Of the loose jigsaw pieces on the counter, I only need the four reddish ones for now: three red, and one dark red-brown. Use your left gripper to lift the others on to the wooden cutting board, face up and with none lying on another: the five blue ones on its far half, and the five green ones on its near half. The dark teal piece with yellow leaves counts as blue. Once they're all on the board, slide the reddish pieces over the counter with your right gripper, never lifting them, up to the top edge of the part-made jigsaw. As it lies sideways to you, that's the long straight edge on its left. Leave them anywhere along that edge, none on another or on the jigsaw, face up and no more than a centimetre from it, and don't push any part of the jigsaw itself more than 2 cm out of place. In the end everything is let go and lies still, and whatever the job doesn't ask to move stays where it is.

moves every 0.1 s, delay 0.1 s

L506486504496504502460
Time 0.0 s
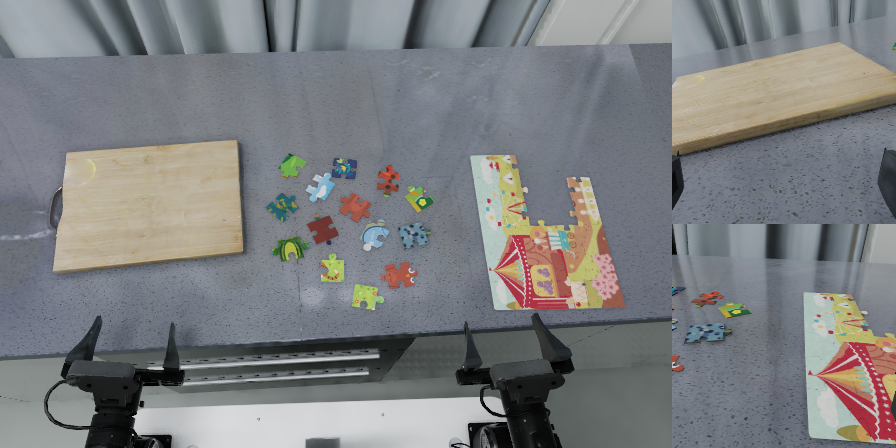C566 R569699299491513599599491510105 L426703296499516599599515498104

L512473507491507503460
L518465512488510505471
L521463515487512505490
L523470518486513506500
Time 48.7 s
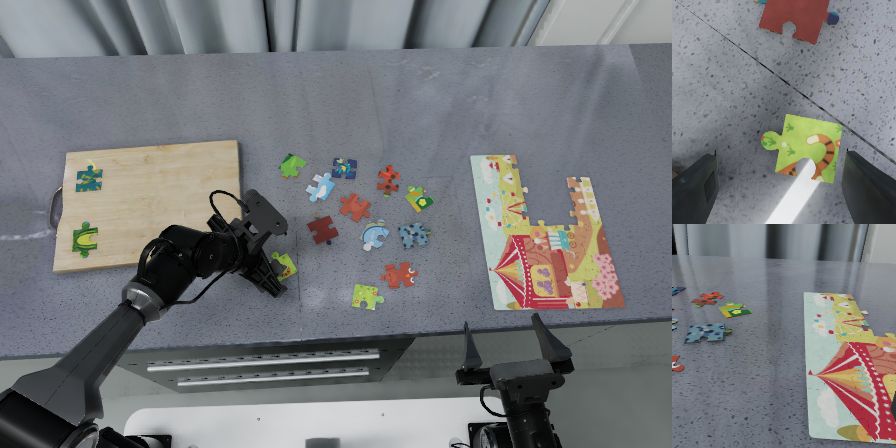C566 R569699299491513599599491511105 L475708327533589532569500428065

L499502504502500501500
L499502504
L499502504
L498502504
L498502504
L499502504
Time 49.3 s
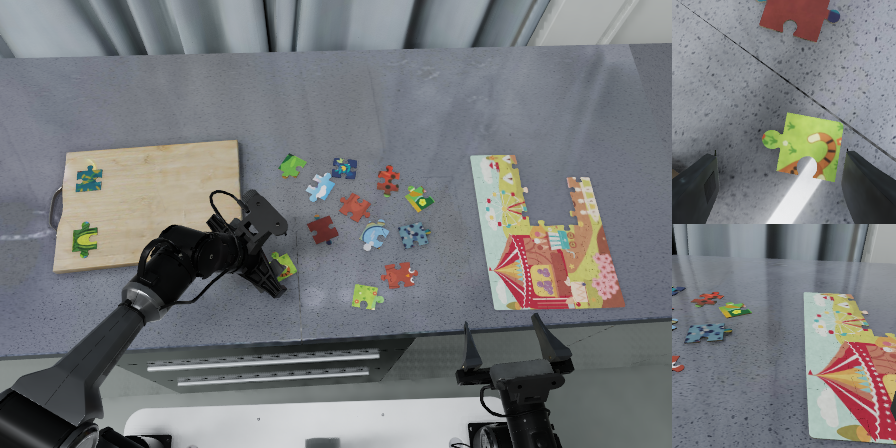C566 R569699299491513599599491511105 L475708327533589532569500427065

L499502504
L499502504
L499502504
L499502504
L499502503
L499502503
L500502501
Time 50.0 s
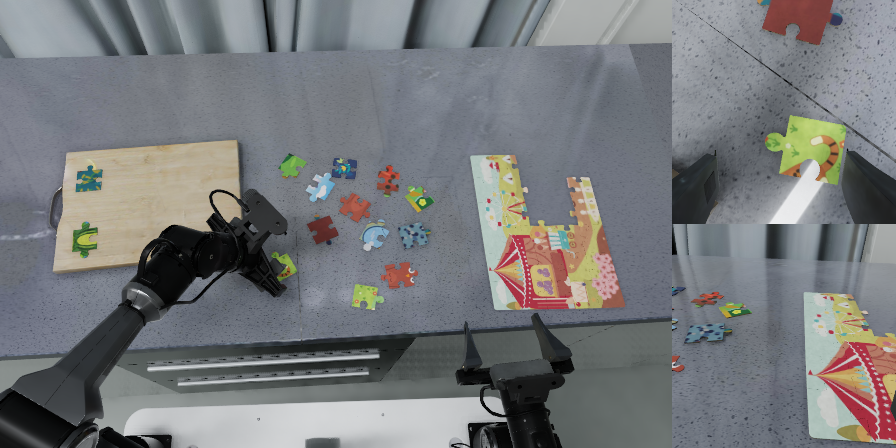C566 R569699299491513599599491511105 L475708328533589533569501428065

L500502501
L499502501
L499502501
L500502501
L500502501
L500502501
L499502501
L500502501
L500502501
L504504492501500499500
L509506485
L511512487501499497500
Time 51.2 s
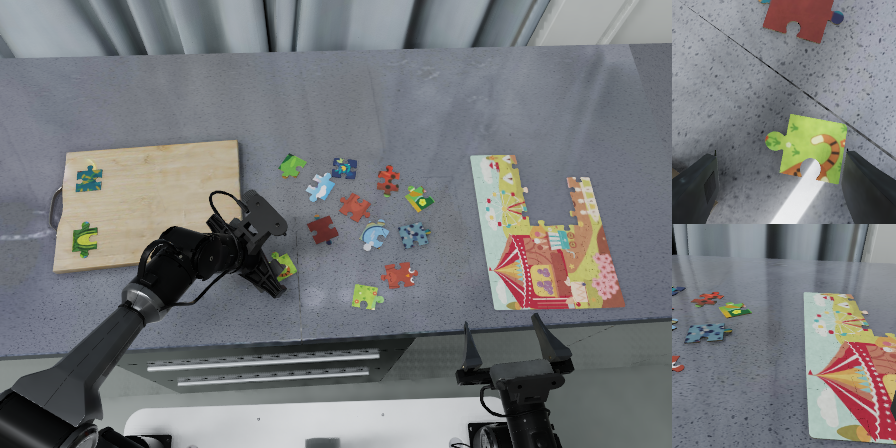C566 R569699299491513599599491511105 L475709326533588533569501428065

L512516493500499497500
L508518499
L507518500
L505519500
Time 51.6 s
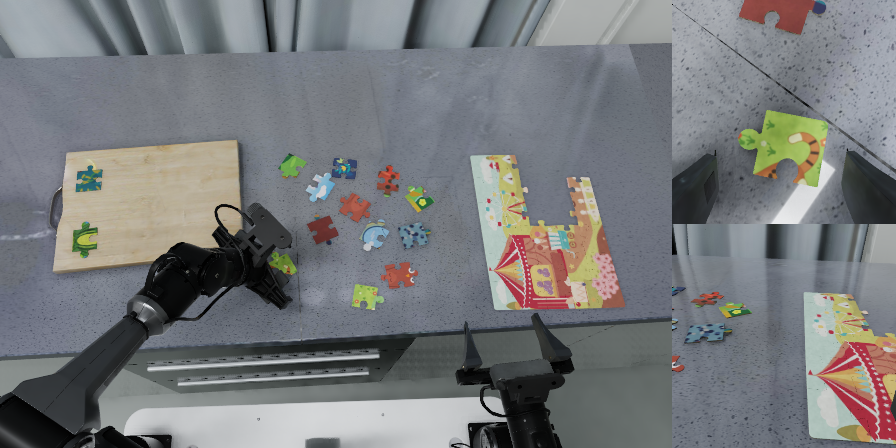C566 R569699299491513599599491511105 L478713325535587535570500429065

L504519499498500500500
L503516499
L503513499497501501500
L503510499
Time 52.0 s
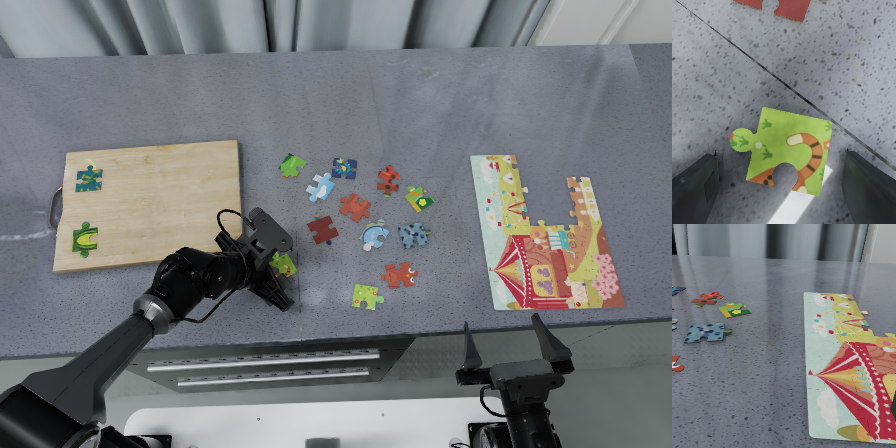C566 R569699299491513599599491511105 L478717325534587534570500429065

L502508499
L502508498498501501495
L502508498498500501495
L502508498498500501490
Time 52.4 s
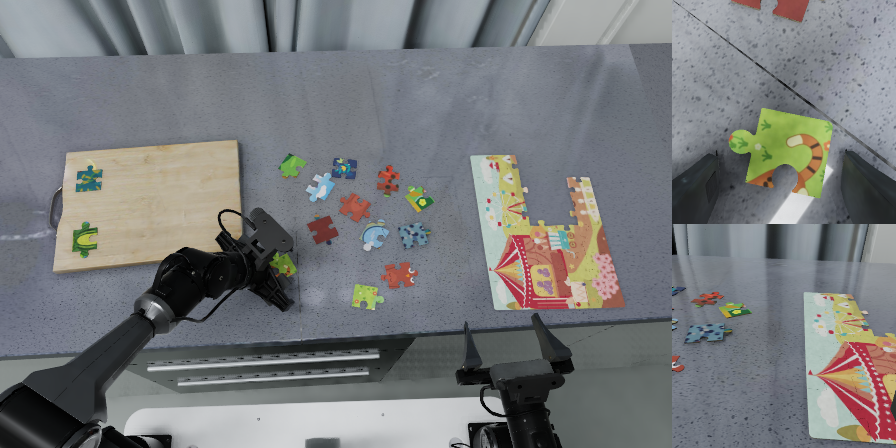C566 R569699299491513599599491511105 L478717325535587534570500429061

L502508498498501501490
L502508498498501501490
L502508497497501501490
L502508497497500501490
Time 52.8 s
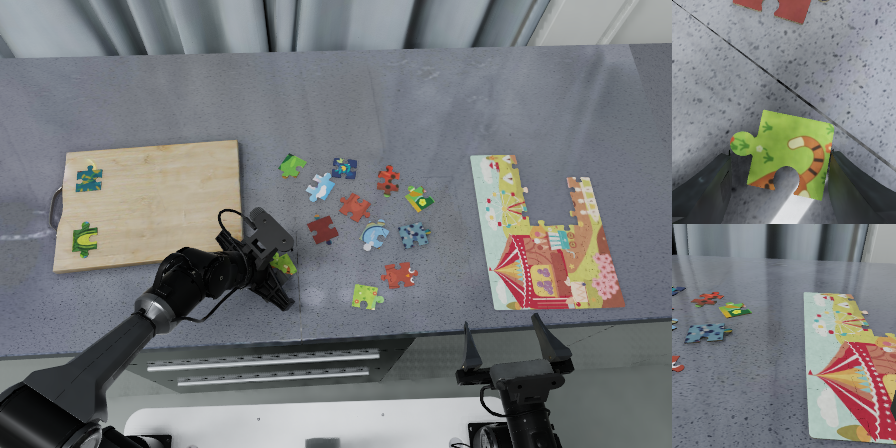C566 R569699299491513599599491511105 L478717325535587535570500429047

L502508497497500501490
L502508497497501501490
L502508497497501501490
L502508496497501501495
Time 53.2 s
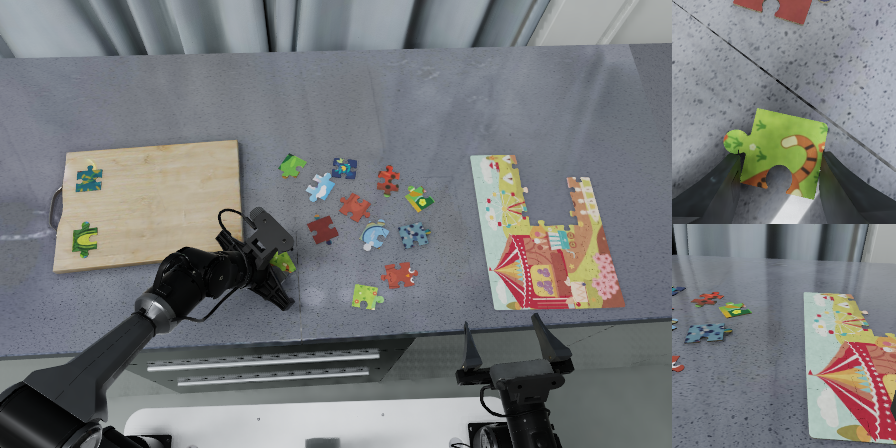C566 R569699299491513599599491511105 L478717325535587535570500429041

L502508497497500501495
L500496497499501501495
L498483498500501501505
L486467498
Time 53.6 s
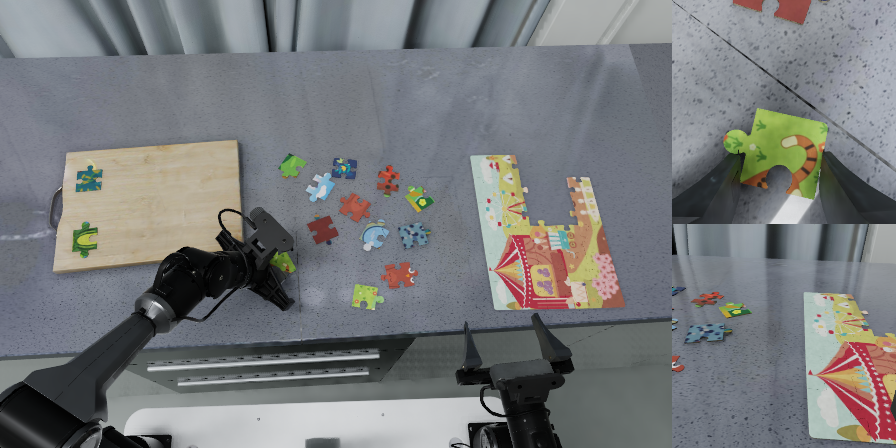C566 R569699299491513599599491511105 L478716325534588534570500428041

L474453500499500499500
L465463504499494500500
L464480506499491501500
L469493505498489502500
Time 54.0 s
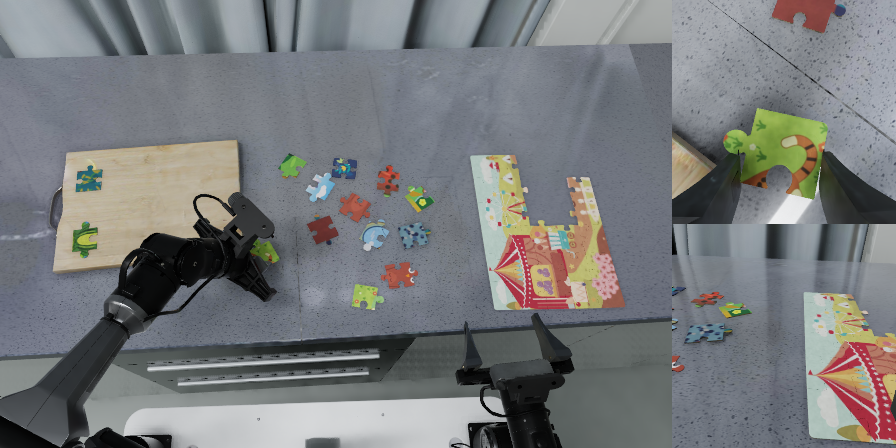C566 R569699299491513599599491511105 L469704326533588535573500432041

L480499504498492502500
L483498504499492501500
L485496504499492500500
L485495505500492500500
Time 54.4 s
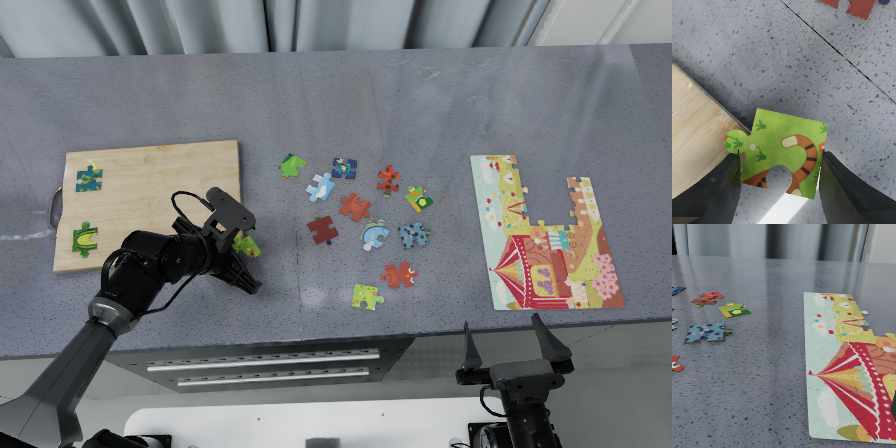C566 R569699299491513599599491511105 L463703327528588538579501439041

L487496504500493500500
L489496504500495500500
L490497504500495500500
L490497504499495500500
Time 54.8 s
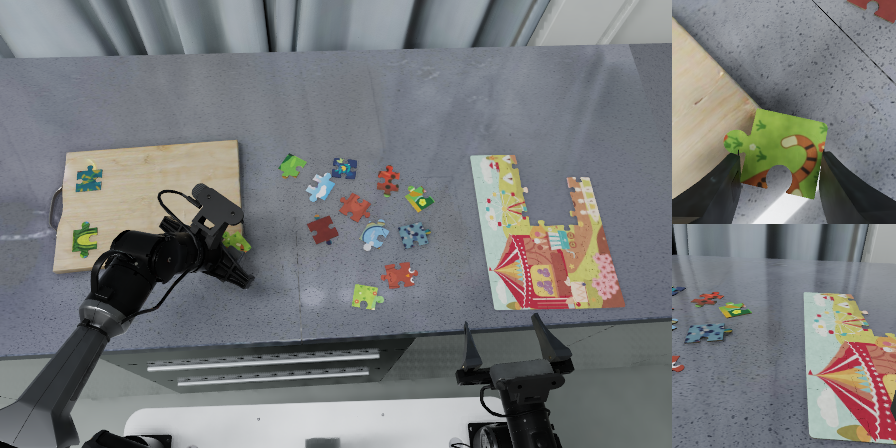C566 R569699299491513599599491511105 L459702328526588540583501444041

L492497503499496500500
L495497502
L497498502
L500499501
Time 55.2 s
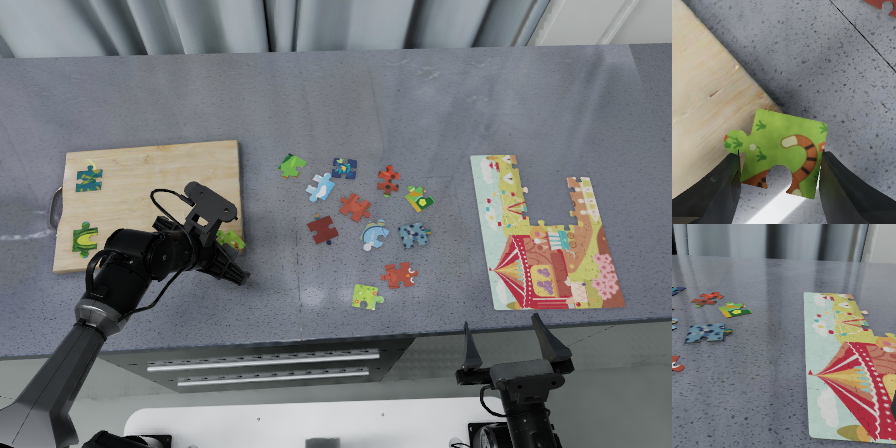C566 R569699299491513599599491511105 L457701328525588540584501446041

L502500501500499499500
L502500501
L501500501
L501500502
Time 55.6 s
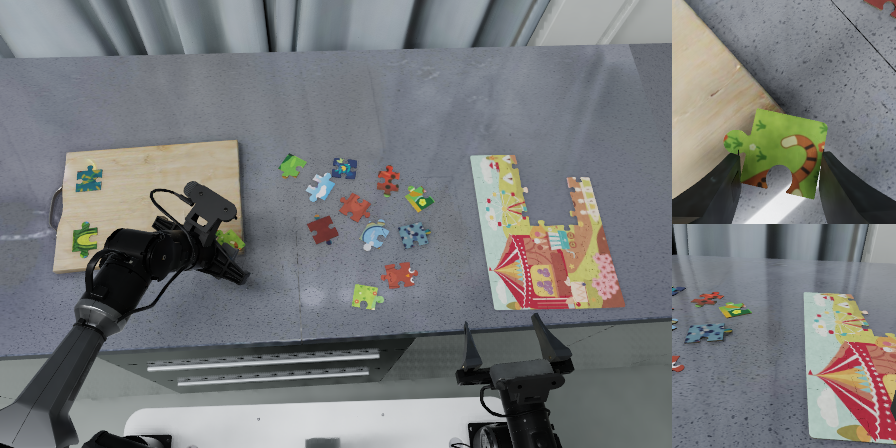C566 R569699299491513599599491511105 L457701328525588540584501446041

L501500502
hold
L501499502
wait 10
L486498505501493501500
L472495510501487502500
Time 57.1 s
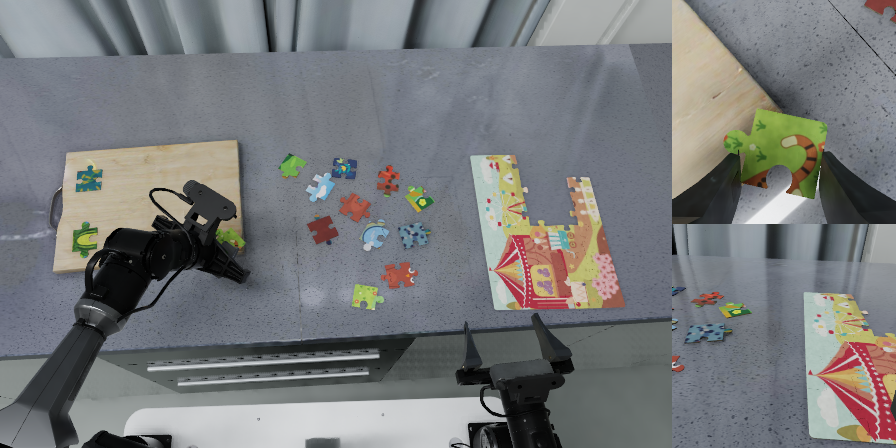C566 R569699299491513599599491511105 L457701329525588541585500448041

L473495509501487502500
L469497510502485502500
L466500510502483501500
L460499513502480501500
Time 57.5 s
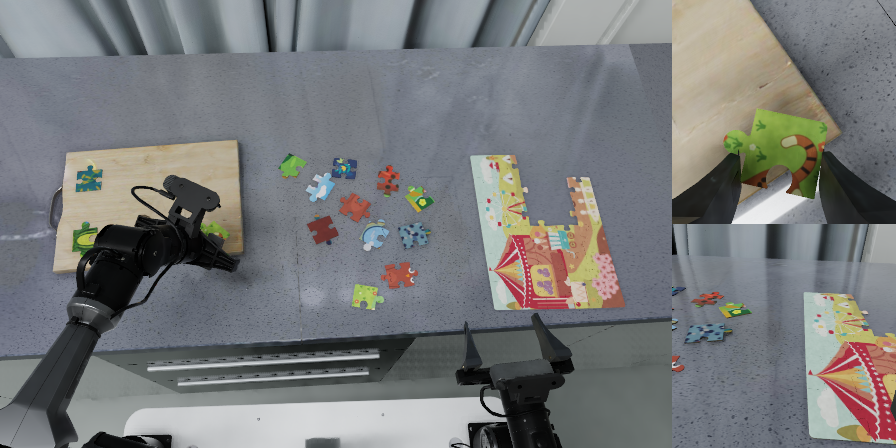C566 R569699299491513599599491511105 L448700332516588545593502463041

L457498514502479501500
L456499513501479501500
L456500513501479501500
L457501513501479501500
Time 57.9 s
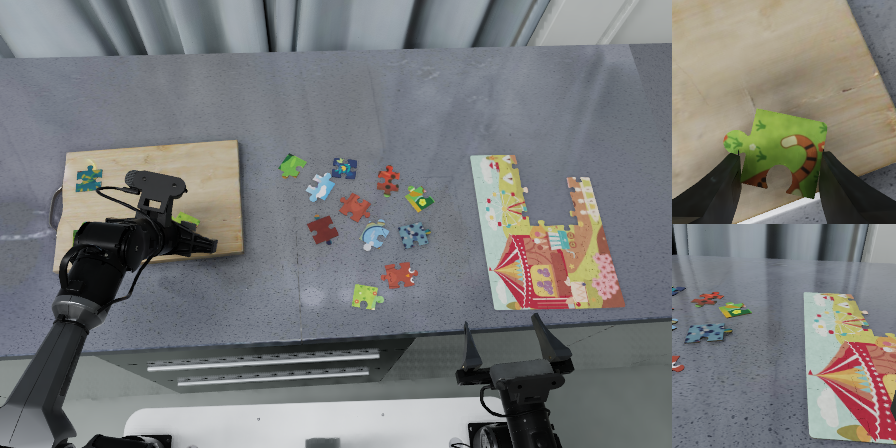C566 R569699299491513599599491511105 L434700336504587549599501490041

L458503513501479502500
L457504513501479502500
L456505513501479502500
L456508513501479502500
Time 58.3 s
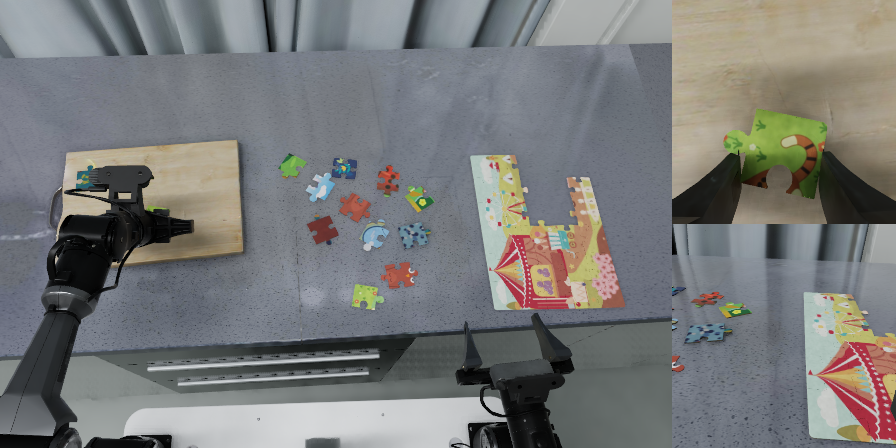C566 R569699299491513599599491511105 L423701339494587549599501511041

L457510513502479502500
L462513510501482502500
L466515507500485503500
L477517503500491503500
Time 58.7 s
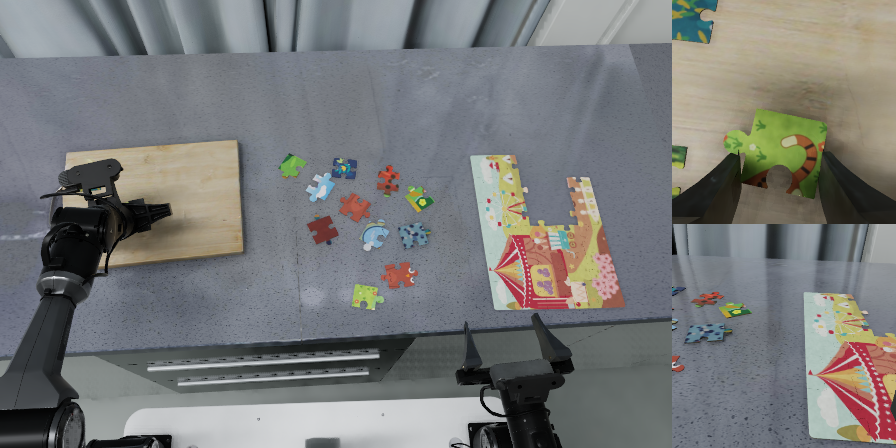C566 R569699299491513599599491511105 L412705342484587547595500533041

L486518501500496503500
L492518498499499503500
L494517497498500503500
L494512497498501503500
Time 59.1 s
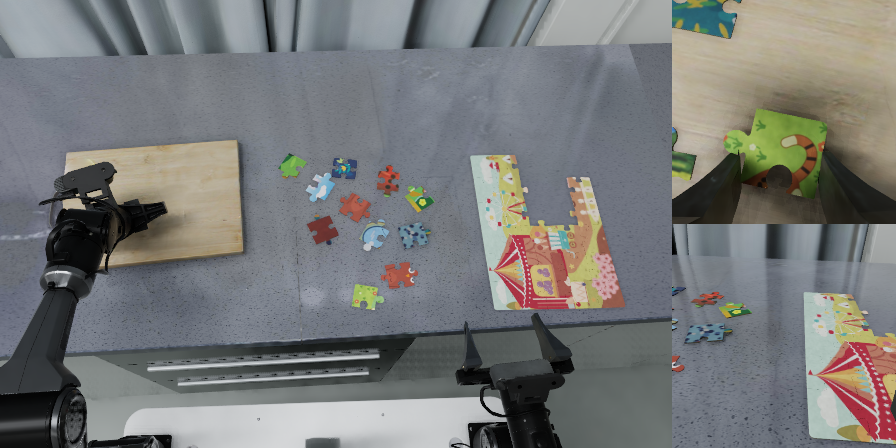C566 R569699299491513599599491511105 L411710343482587546593500537041

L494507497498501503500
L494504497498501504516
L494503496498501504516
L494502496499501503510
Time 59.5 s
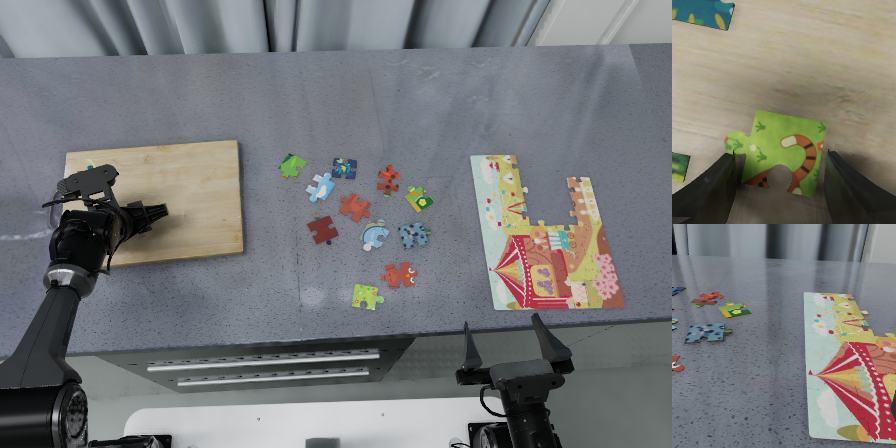C566 R569699299491513599599491511105 L410712343482587546593500537055

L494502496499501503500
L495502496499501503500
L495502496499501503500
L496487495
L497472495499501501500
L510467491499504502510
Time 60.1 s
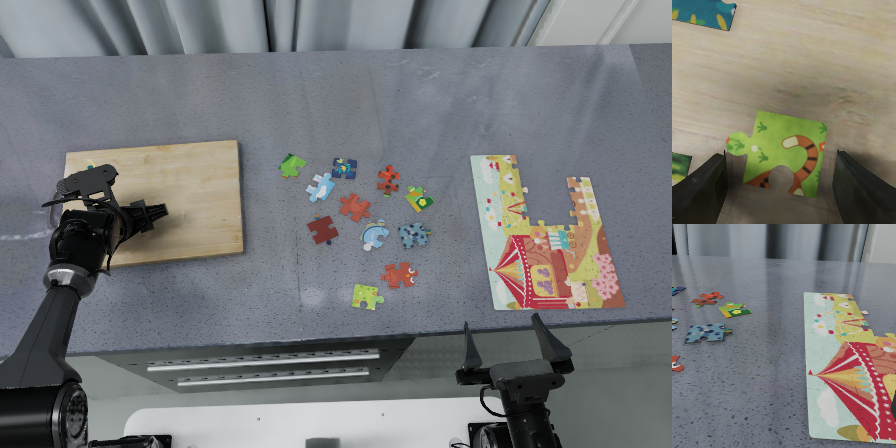C566 R569699299491513599599491511105 L410710343481587545593500537056

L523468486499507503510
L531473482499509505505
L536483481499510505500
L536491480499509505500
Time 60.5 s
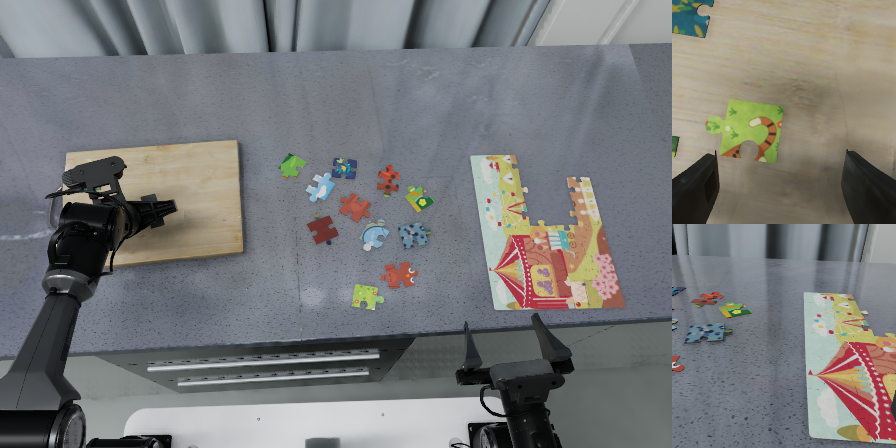C566 R569699299491513599599491511105 L422700340486587547596500529065

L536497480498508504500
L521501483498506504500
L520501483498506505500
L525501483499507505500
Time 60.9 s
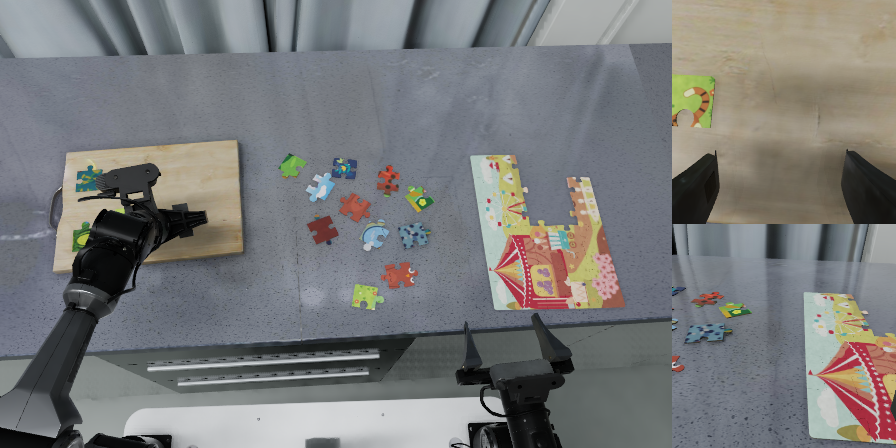C566 R569699299491513599599491511105 L432700337489587548597500523065

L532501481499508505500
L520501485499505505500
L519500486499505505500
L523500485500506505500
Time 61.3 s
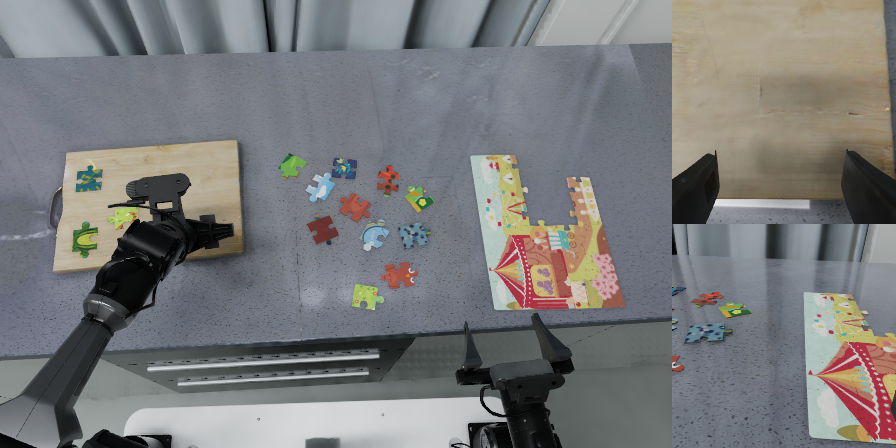C566 R569699299491513599599491511105 L443700334492587549599500516065

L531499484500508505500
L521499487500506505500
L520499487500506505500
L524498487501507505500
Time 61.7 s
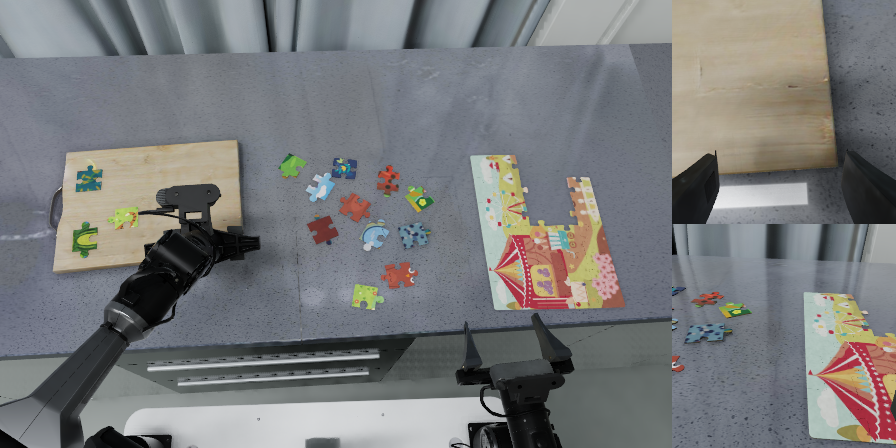C566 R569699299491513599599491511105 L455700330497587549600499508065

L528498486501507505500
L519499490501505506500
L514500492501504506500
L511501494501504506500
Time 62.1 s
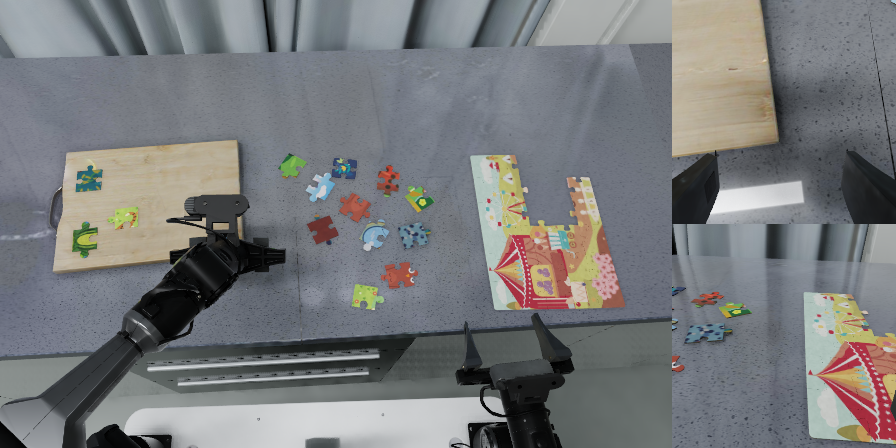C566 R569699299491513599599491511105 L465699326501587550600498502065

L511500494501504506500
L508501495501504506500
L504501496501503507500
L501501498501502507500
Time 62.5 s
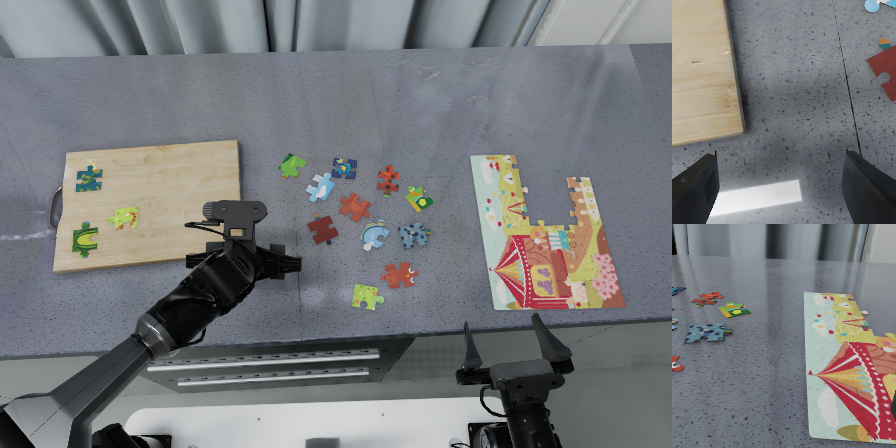C566 R569699299491513599599491511105 L471699324503587550600498497065

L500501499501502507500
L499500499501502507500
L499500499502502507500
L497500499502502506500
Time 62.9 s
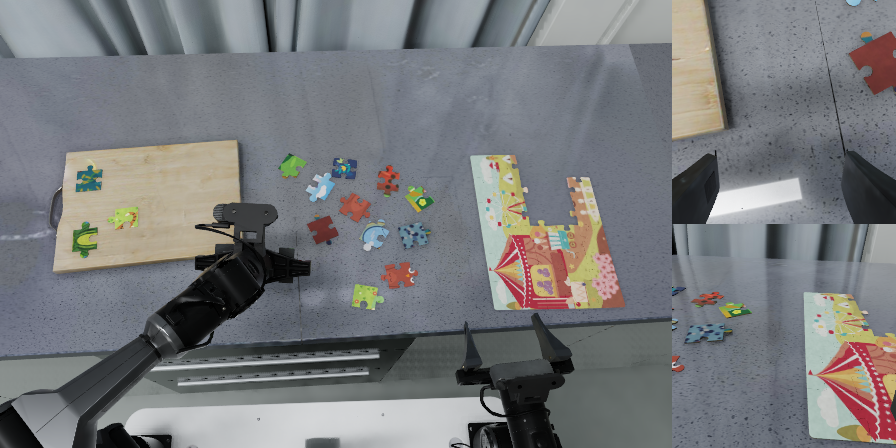C566 R569699299491513599599491511105 L475699323504587549600498495065

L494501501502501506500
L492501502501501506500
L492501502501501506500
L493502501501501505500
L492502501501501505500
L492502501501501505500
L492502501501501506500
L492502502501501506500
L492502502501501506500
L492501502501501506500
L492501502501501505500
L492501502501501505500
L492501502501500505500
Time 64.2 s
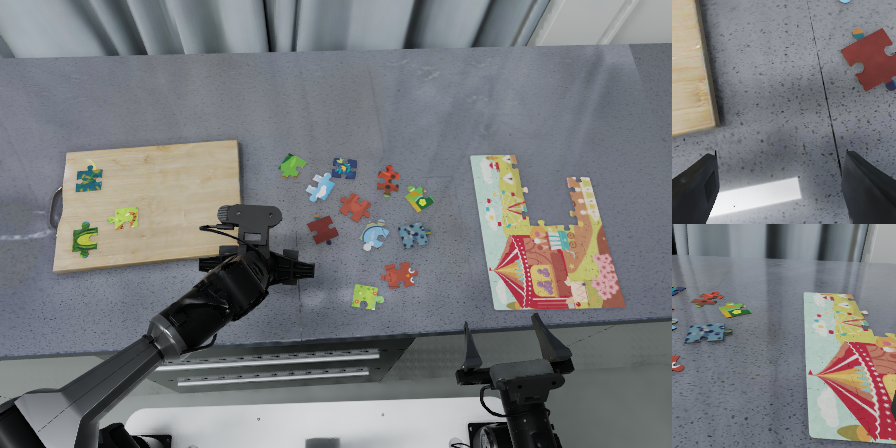C566 R569699299491513599599491511105 L475699323505587549600497495065

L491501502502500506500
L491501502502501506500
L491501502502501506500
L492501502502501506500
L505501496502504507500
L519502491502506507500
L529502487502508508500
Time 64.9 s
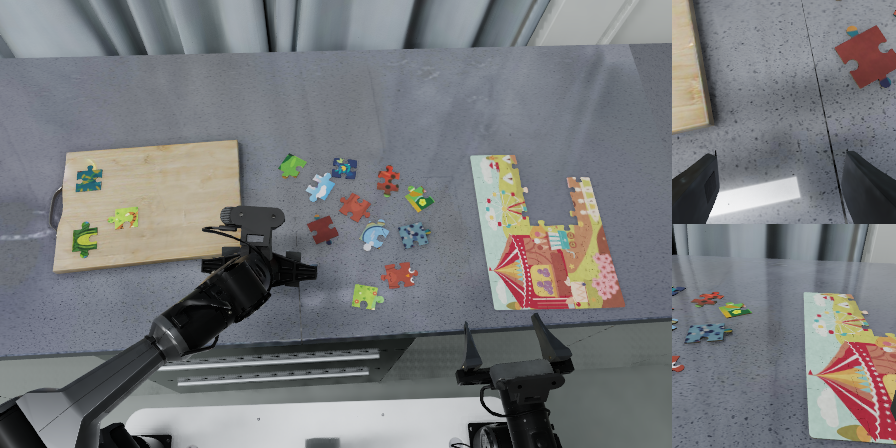C566 R569699299491513599599491511105 L479699321506587549600498492065

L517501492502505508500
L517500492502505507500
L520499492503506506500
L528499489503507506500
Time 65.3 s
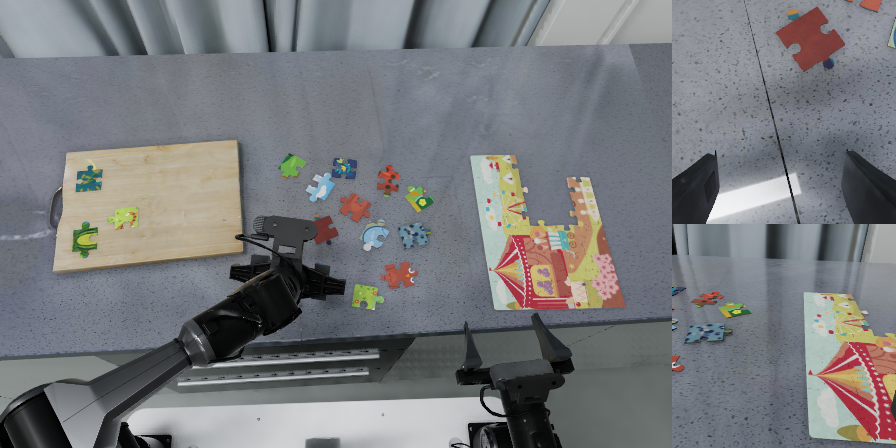C566 R569699299491513599599491511105 L490700317509587548599498485065

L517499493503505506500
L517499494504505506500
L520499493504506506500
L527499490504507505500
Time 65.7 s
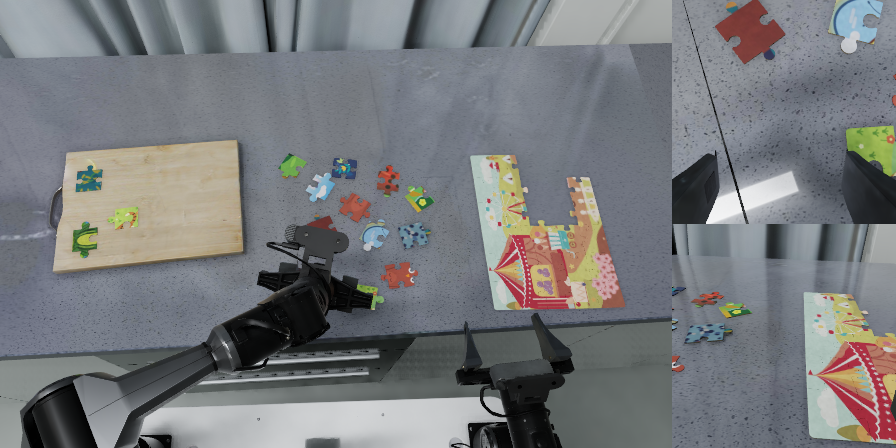C566 R569699299491513599599491511105 L501700314512587547598498478065

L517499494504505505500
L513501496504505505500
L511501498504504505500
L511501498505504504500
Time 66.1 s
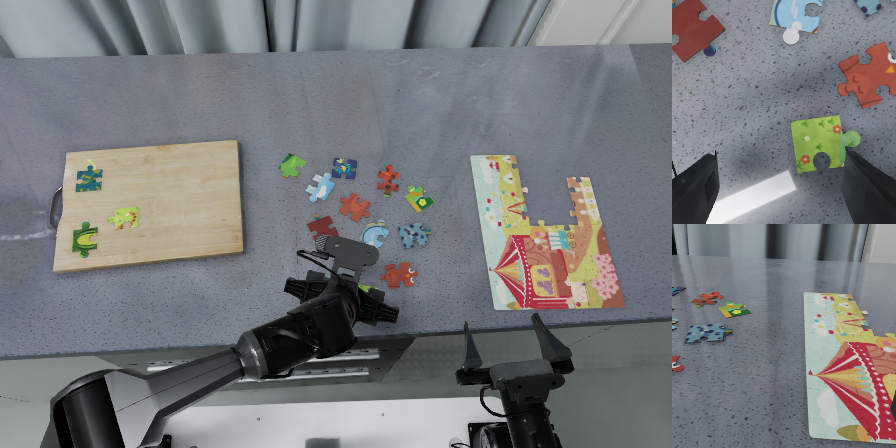C566 R569699299491513599599491511105 L510702311515587546596498472065

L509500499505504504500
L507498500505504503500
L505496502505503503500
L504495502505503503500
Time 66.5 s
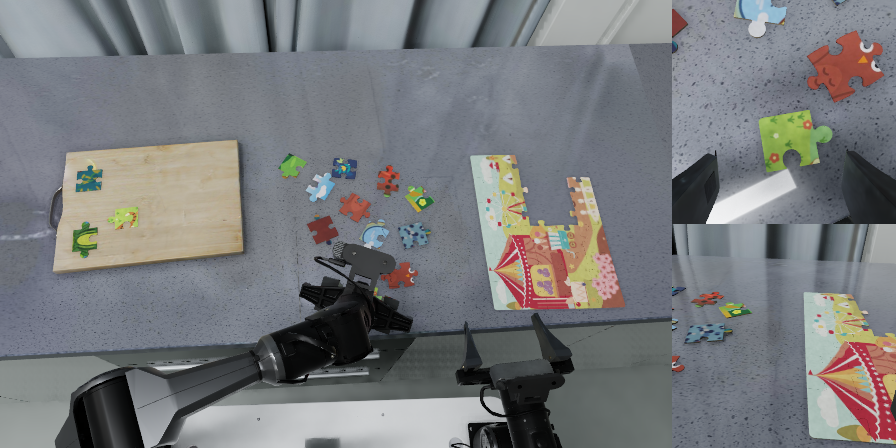C566 R569699299491513599599491511105 L515704309516588546595498469065

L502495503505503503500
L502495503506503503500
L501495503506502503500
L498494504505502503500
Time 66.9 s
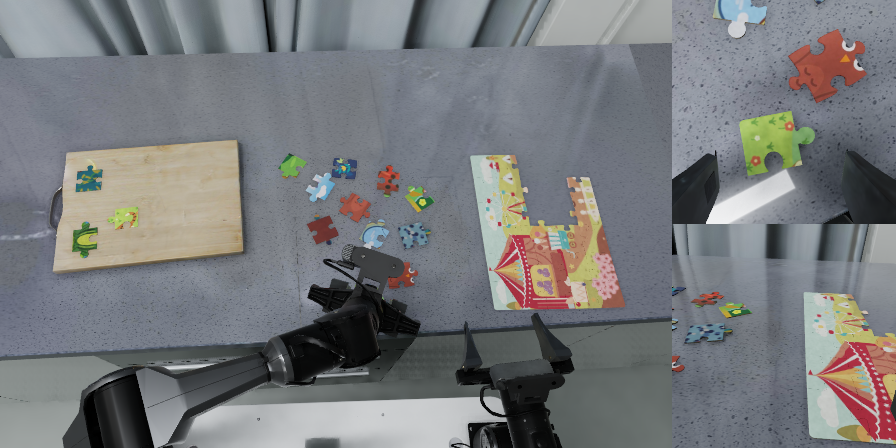C566 R569699299491513599599491511105 L518705308517587545594499467065

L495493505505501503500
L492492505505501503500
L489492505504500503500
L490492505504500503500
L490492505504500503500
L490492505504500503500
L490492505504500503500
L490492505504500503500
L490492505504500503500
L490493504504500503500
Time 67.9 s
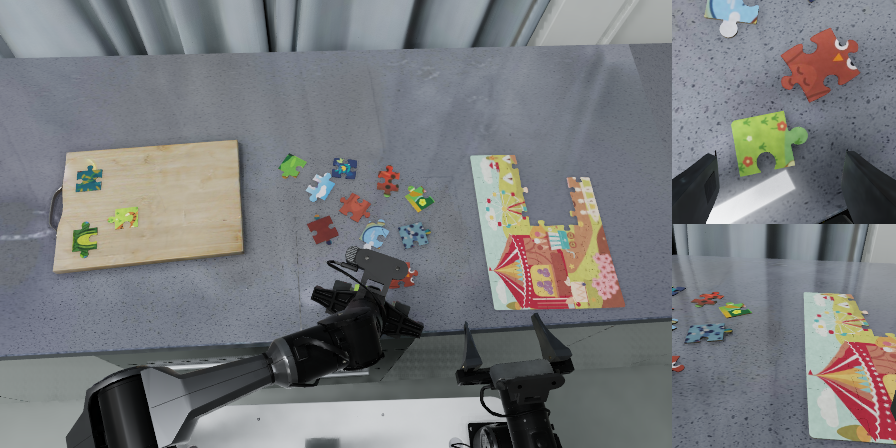C566 R569699299491513599599491511105 L518705308517587546594499467065

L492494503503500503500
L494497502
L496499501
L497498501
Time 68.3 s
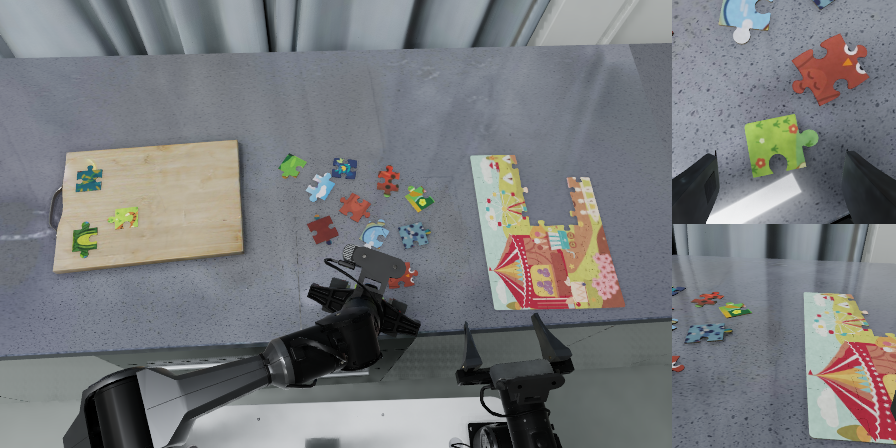C566 R569699299491513599599491511105 L517704309515587547594501467065

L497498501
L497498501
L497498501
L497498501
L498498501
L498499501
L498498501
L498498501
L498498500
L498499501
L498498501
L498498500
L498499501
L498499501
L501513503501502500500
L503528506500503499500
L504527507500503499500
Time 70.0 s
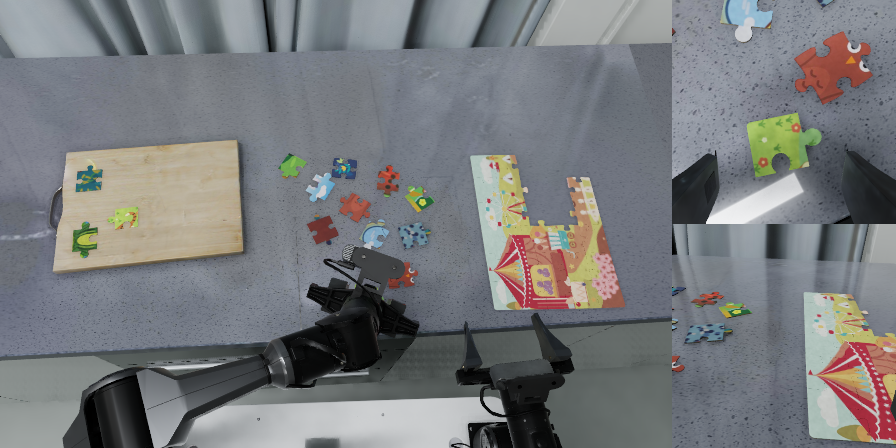C566 R569699299491513599599491511105 L517707308516587547594501465065

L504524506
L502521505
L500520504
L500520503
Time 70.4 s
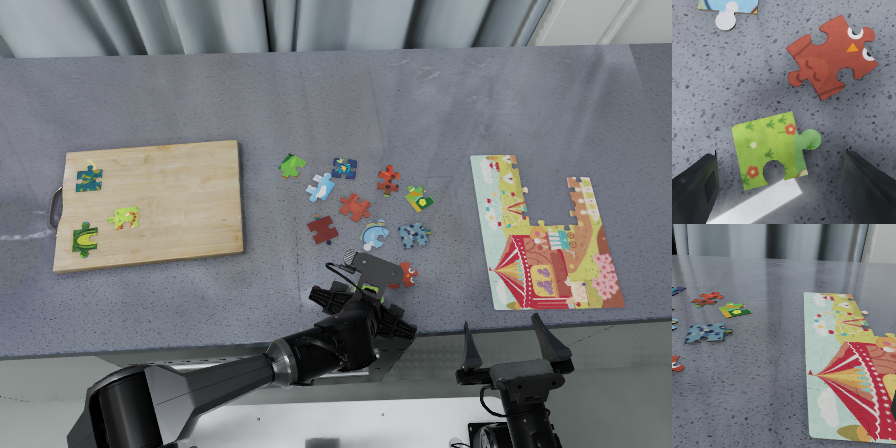C566 R569699299491513599599491511105 L518713309518586547593500463065

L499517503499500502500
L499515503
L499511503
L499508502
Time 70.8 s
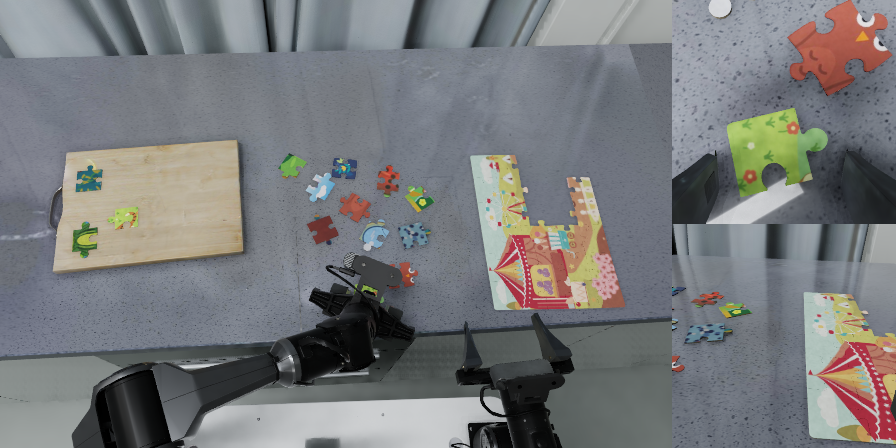C566 R569699299491513599599491511105 L518716310517587547593501463065

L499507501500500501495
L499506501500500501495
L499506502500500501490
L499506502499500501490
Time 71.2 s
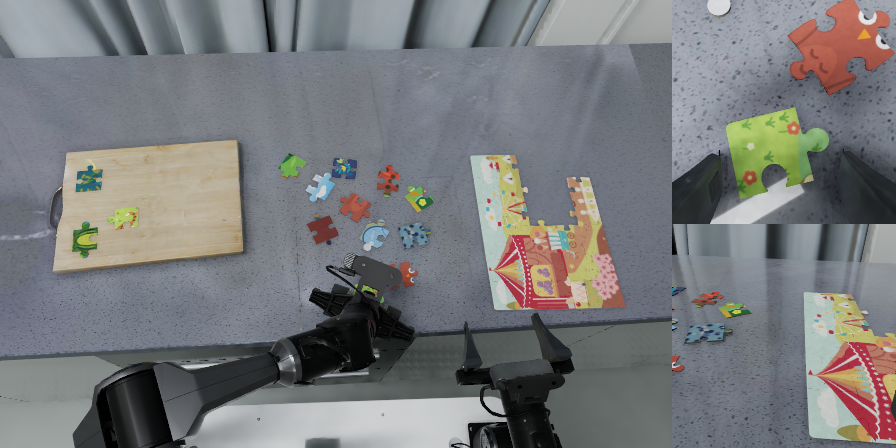C566 R569699299491513599599491511105 L518716310517587547593501463055

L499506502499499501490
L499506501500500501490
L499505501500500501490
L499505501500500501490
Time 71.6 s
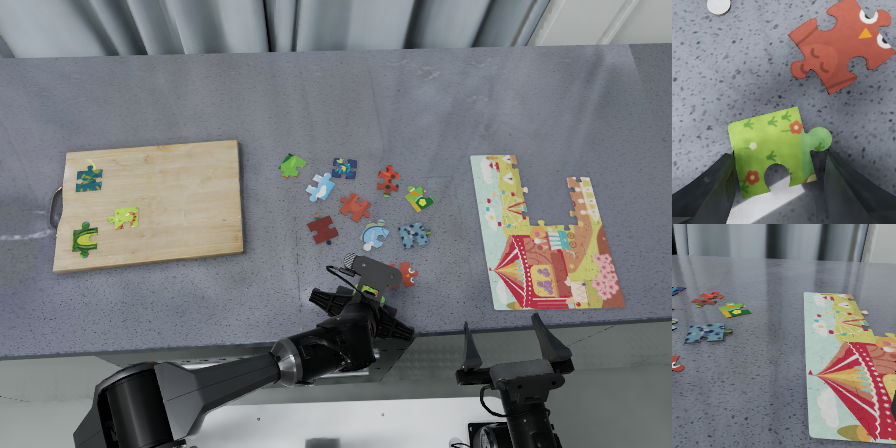C566 R569699299491513599599491511105 L518717310517587547593502463041

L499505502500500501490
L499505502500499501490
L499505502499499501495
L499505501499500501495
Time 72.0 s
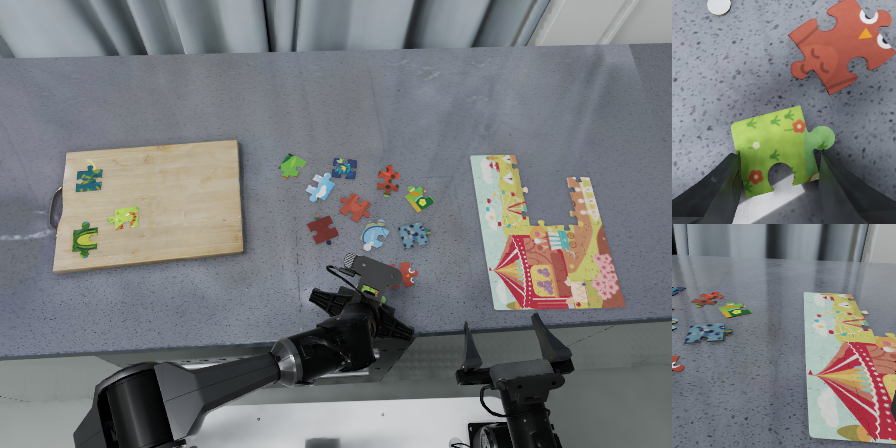C566 R569699299491513599599491511105 L518717310517587547593502463040

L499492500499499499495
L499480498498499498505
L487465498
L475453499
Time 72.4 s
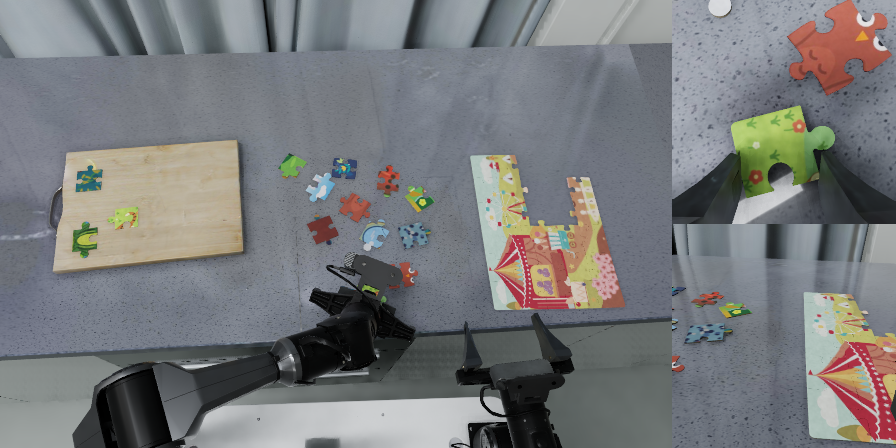C566 R569699299491513599599491511105 L516710309518587545593500464040

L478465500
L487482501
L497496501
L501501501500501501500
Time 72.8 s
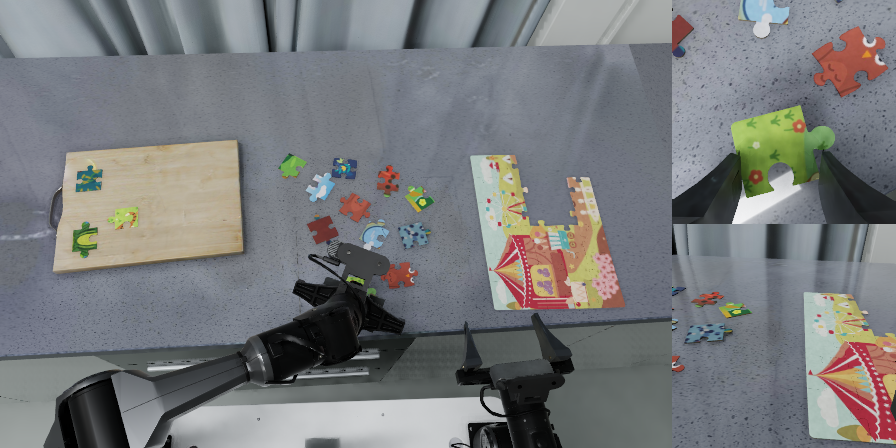C566 R569699299491513599599491511105 L512703309518587546593499464040

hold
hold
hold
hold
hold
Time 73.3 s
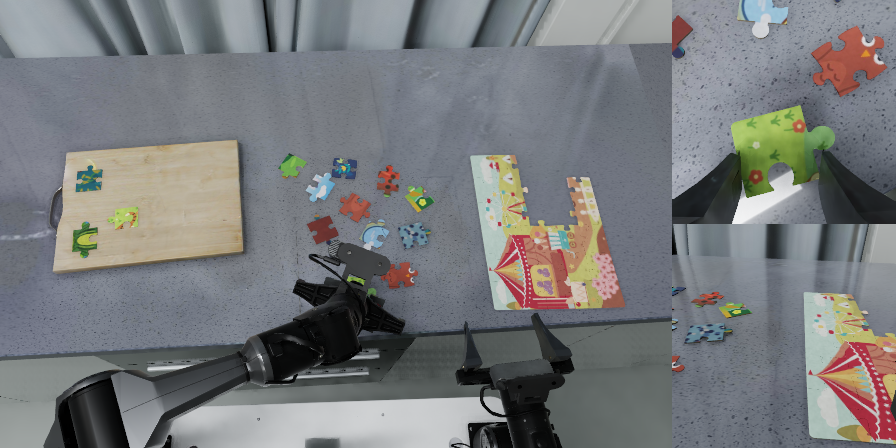C566 R569699299491513599599491511105 L512703309518587546593500464040

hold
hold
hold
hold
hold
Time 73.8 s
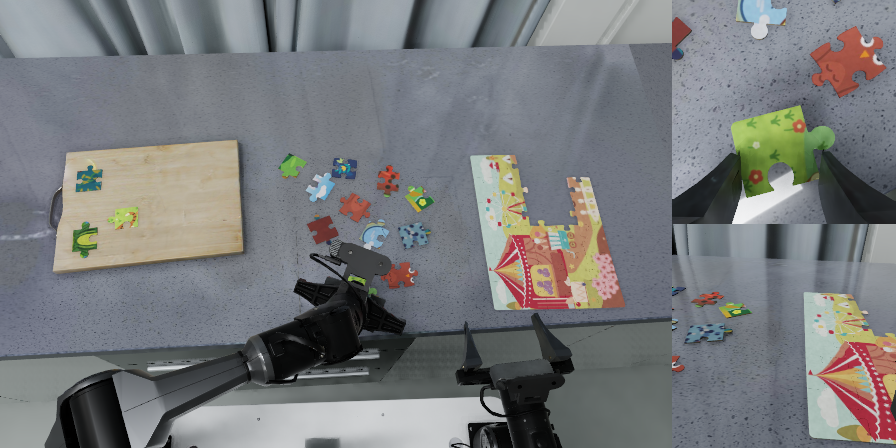C566 R569699299491513599599491511105 L512703309518587546593500464040

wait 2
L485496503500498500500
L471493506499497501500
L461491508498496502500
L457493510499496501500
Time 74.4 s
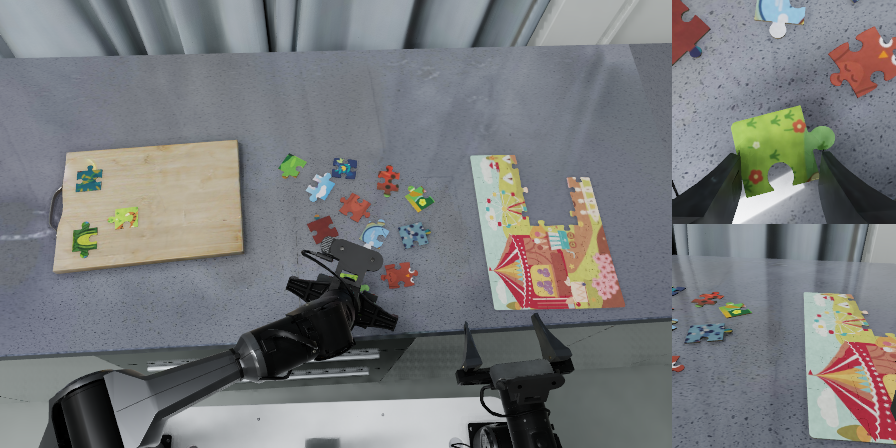C566 R569699299491513599599491511105 L506702311516588545594501466040

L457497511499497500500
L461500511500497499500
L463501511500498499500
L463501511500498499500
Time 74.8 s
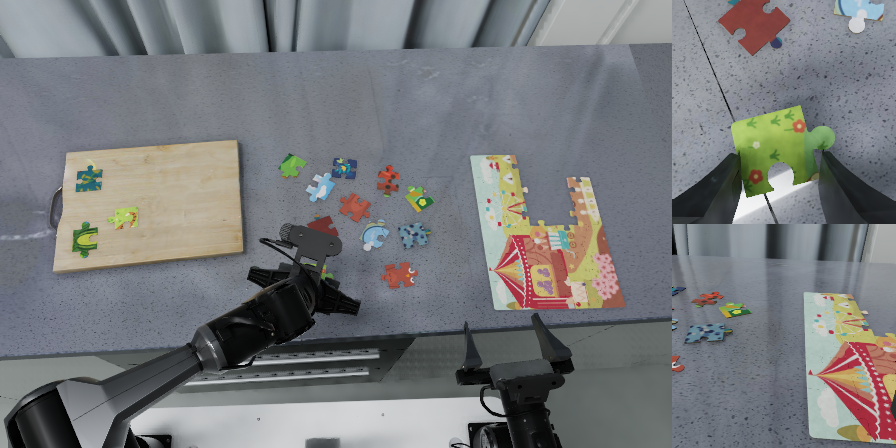C566 R569699299491513599599491511105 L491701315512588545596501471040

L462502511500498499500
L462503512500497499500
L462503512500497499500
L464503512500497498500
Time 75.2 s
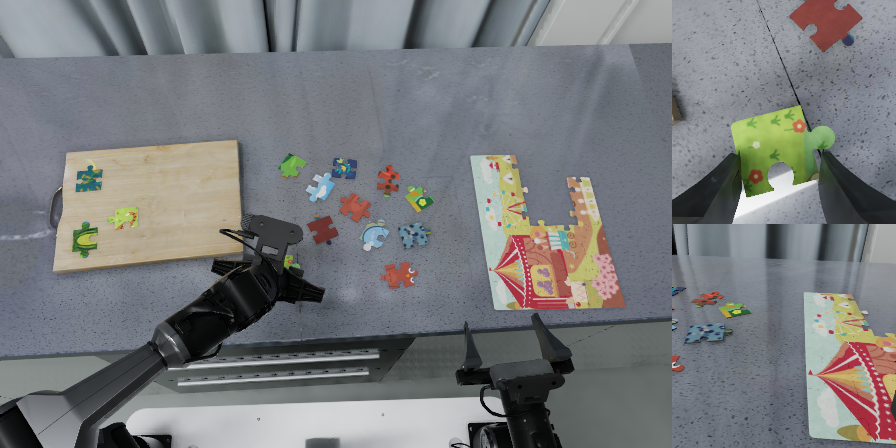C566 R569699299491513599599491511105 L477701319510589545597502475040

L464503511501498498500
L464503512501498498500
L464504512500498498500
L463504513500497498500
